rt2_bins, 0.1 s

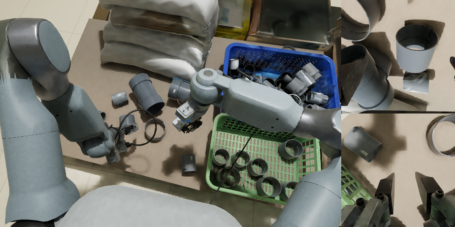R 369 -16 197, -16 12 -98, 61 79 0, 28. L 354 243 109, 46 -2 -89, -38 90 -22, 98. Camera 107 -6 1026, 36 7 -93, 18 -98 0

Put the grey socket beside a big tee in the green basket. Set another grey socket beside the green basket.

0 128 147 116 130 131 136 183 129 129 127 127 128 127 6
